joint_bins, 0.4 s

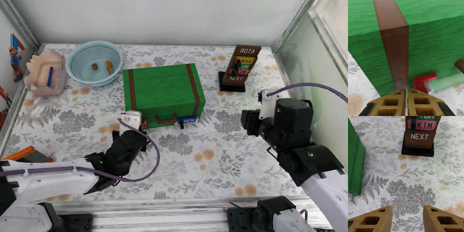R joints 8 48 35 -24 5 4, 288 -280 179, 80 2 -60, 3 -100 0, 29. L joints -53 89 28 29 -38 -21, 297 82 90, 89 -15 -44, -17 -99 0, 0. Camera -5 1 702, 48 -7 -88, -4 -100 6

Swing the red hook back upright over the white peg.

128 128 127 130 128 128 82 128 125 130 128 132 130 0
